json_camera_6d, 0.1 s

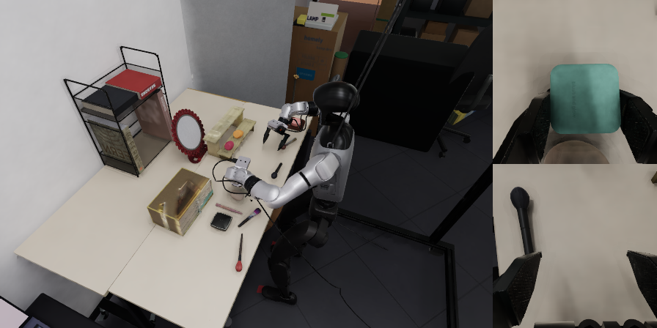R 117 -89 1360, -43 89 10, -78 -43 45, 77. L -11 76 1246, 23 19 95, 93 24 -27, 53. Camera 974, 0 -70 -71
{"right": {"position": [0.117, -0.089, 1.360], "rotation": [-0.445, -0.112, -0.889, -0.783, -0.433, 0.447], "gripper": 0.077}, "left": {"position": [-0.011, 0.076, 1.246], "rotation": [0.279, -0.952, 0.125, 0.933, 0.238, -0.270], "gripper": 0.053}}

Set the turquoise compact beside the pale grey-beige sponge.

{"right": {"position": [0.117, -0.089, 1.360], "rotation": [-0.443, -0.113, -0.889, -0.784, -0.433, 0.445], "gripper": 0.078}, "left": {"position": [-0.013, 0.077, 1.254], "rotation": [0.305, -0.945, 0.115, 0.924, 0.264, -0.278], "gripper": 0.034}}
